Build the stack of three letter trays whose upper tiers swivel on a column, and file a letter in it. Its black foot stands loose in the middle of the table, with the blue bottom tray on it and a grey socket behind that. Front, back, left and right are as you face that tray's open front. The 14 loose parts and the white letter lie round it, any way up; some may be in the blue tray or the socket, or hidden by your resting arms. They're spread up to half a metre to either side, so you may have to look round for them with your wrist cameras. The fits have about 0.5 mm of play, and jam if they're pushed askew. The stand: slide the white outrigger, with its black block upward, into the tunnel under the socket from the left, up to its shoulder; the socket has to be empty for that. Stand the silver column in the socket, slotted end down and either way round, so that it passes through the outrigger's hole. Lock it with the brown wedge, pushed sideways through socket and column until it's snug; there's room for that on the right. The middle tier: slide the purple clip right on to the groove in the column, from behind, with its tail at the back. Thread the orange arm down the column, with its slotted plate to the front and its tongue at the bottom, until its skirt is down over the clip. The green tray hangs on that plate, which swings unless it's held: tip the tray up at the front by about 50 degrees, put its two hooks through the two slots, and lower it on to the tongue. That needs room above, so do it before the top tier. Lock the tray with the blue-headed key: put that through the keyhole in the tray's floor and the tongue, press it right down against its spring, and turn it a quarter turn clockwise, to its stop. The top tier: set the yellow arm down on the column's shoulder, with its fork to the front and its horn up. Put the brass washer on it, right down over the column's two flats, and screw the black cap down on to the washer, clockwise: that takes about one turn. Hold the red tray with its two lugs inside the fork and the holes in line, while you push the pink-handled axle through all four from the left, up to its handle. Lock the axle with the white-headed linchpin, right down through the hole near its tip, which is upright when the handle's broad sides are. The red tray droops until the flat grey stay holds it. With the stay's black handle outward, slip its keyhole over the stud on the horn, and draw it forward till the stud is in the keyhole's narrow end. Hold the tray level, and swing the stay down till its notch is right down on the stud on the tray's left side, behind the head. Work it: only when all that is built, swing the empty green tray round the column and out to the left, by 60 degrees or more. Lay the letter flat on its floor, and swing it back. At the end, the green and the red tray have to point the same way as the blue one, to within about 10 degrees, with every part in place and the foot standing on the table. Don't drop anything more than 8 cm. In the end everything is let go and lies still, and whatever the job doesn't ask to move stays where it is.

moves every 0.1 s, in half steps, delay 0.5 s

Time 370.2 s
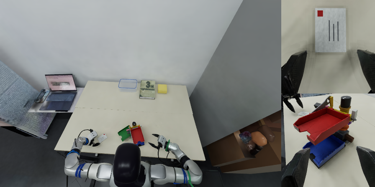C552 R515723316413526543544500590060e570688259 L408750321540586532564499423067e404686268

L506512502
L504508502
L502504502
L504502500
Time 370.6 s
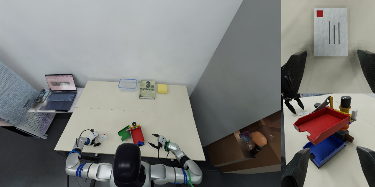C552 R515723316413526543544500590060e570688259 L409752322540586532564499423067e404688269

L504502500
L504502500
hold
hold
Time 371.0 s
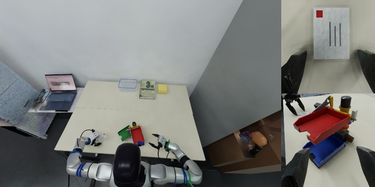C552 R515723316413526543544500590060e570688259 L410754323540586532564499423067e404689269

hold
L502502498500500500460
L500502498500500500460
L500502498500500500460
L500502498500500500460
L500502498500500500460
L500502498500500500460
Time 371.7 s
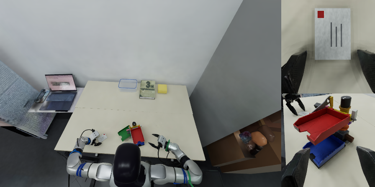C552 R515723316413526543544500590060e570688259 L410754323539586533564500423060e404690269

hold
hold
hold
hold
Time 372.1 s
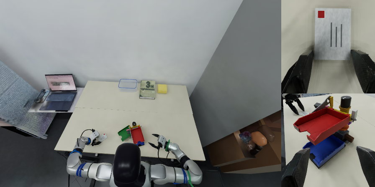C552 R515723316413526543544500590060e570688259 L410754323539586533564500423049e404690269

R483484507498496496500 L508482499500500498490
R465468513499492492500 L516464501
R457464515497490490500 L535446509502502494490
R459470513493492491500 L552430526509502491490
R465478511493494491500 L558430528509502489490
R463484511493492491500 L566436527509502489490
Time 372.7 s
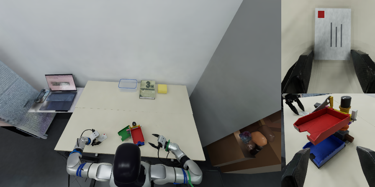C552 R515723316413526543544500590060e570688259 L410754323539586533564501423049e404690269

R461488511493492491500 L570440525509504489490
R461492509491492489500 L574440526509504491490
R463498507489492489500 L576446524509504493490
R463500507489492489500 L581452520508504495490
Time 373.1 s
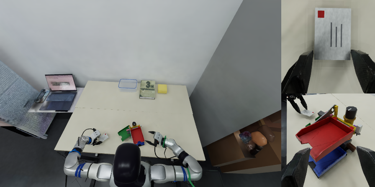C552 R508716318413531537538497593060e570685264 L415747322542585531563498422049e404683268

R463502509491492489500 L579458516506504496490
R467504510491494489500 L581468512504504500490
R471508508491494489500 L582478508504502502490
R477510508493496491500 L574484504502502506490
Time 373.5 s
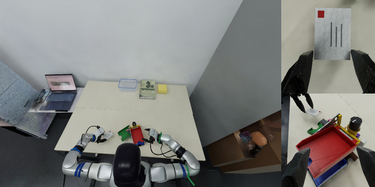C552 R501712321412537531532496595060e569687270 L427739325547582532561496421049e404679269

R485508509494498494500 L546490501
R487506507496498496500 L536498499500502506490
R487504509 L532502500
R487504509498498498500 L540498503502502502490
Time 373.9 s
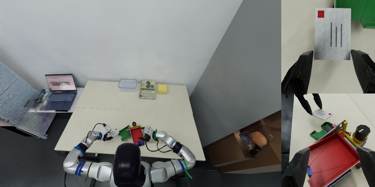C552 R494711322413543525526497597060e566689278 L441734327549581533560497420049e404680271

R489502509 L530498504
R493500508500498496500 L522496504504502502490
R493500508 L518494505
R493500508 L520492505
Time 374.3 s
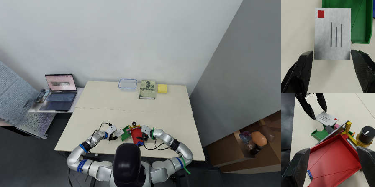C552 R491713323414547522524499597060e564691283 L448734327546583532559498420049e405684276

R491500509500498498500 L522492506504502500490
R489500509 L522492506
R489500509500498496500 L521492508
R493500508 L516492507
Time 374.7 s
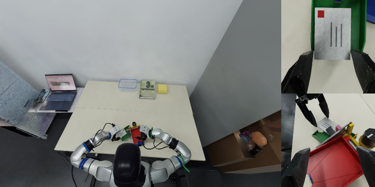C552 R489713323414548519522500598060e563692285 L454735326545584530559498419049e407688280

R497498508 L511490509e505512508
R500498506 L507488509e504508506
R498496506 L507486511508502501490
R498494506 L503484514508502501490
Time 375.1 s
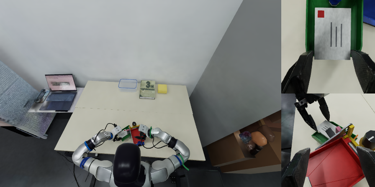C552 R487714324415549518521500598060e562692287 L457736326544585530558498419049e408690282

R500496504 L503484514508502501490
L503488510
L502492506
L502496504
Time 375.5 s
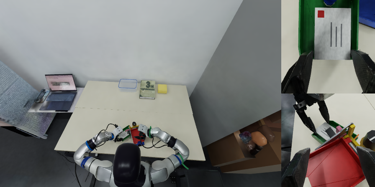C552 R487714324415550517520501598060e561692288 L458737325544585528558497419049e409692283

L502496502
hold
hold
hold
